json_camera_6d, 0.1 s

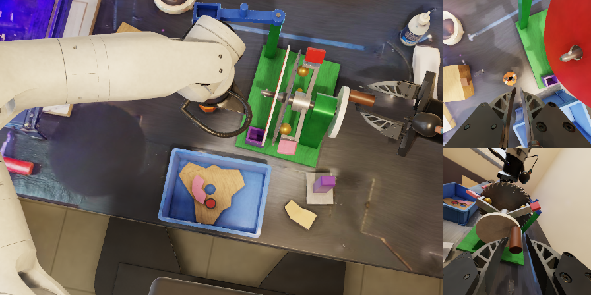R 249 -88 954, -84 -35 42, 24 -93 -29, 39. L -13 -95 998, 4 11 99, 81 57 -9, 13. Camera 1068, 0 -23 -97
{"right": {"position": [0.249, -0.088, 0.954], "rotation": [-0.487, 0.144, -0.862, 0.238, -0.927, -0.289], "gripper": 0.039}, "left": {"position": [-0.013, -0.095, 0.998], "rotation": [0.581, -0.811, 0.065, 0.813, 0.575, -0.094], "gripper": 0.013}}

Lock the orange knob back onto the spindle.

{"right": {"position": [0.245, -0.089, 0.955], "rotation": [-0.484, 0.144, -0.863, 0.235, -0.929, -0.287], "gripper": 0.040}, "left": {"position": [-0.018, -0.098, 1.015], "rotation": [0.604, -0.790, 0.106, 0.797, 0.595, -0.107], "gripper": 0.013}}
